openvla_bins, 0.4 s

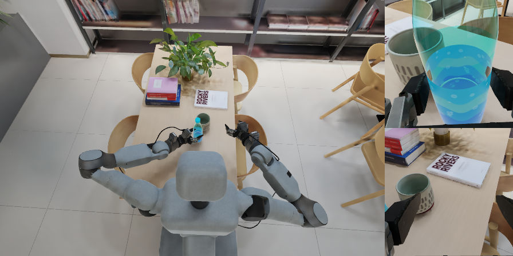R 233 -29 1245, -30 -52 80, 94 -28 17, 86. L 44 27 1353, 74 -31 60, 62 67 -42, 58. Camera 1271, -2 -51 -86

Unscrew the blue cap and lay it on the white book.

46 96 130 111 137 132 185 79 79 162 127 122 120 44
